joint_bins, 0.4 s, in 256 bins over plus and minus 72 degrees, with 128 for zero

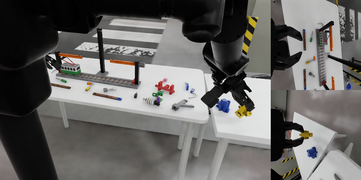R joints 77 -88 -36 -73 50 -4 30, 334 -801 93, 32 -55 -78, 86 50 0, 22. L joints -5 16 -7 -119 105 84 88, 413 145 134, 52 -10 -85, -20 -98 0, 51. Camera -420 -484 559, 84 19 -50, 22 -98 1

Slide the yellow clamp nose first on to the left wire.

120 138 116 121 121 108 134 0 133 134 115 106 81 121 80 135
